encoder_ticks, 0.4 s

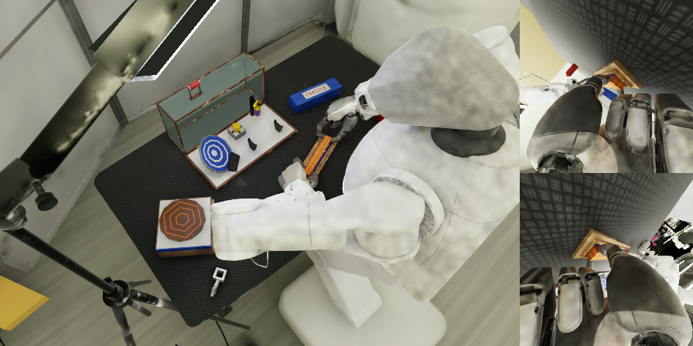R joints 77 -59 -22 99 -91 -5 3, 373 -115 25, -19 46 -87, -95 -32 4, 24, tips -39 -81 197, -37 -111 198, -18 -77 99, 1 -78 93, 19 -85 82. L joints 77 -45 -40 113 -82 -46 -32, 322 36 25, 6 -65 -76, 98 18 -8, 25, tips -46 81 196, -45 114 197, -21 74 101, -1 77 95, 18 83 84. Camera -48 557 1043, 40 -33 -86, -64 -76 0
2927,1380,1800,3175,1018,1987,2077,24,-39,-81,197,-37,-111,198,-18,-77,99,1,-78,93,19,-85,82,2929,1532,1596,3336,1118,1529,1680,25,-46,81,196,-45,114,197,-21,74,101,-1,77,95,18,83,84

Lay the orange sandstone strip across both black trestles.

2977,1353,1829,3239,1063,2046,2018,0,-39,-81,197,-37,-111,198,-18,-77,99,1,-78,93,19,-85,82,3017,1460,1613,3385,1174,1631,1742,0,-46,81,196,-45,114,197,-21,74,101,-1,77,95,18,83,84
